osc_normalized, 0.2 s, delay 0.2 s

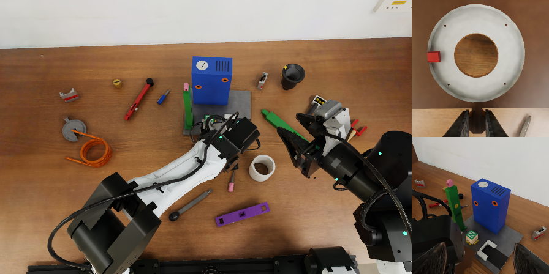R 277 -148 319, 78 55 -30, 57 -82 -3, 51. L 289 -7 60, 26 3 -97, 9 -100 -1, 16. Camera 70 30 787, 37 -2 -93, -3 -100 1

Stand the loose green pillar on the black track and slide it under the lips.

[-0.009, 0.001, 0.003, -0.002, -0.006, 0.002, -0.02, 0.095, -0.036, 0.044, -0.004, 0.027, -0.066, 1.00]
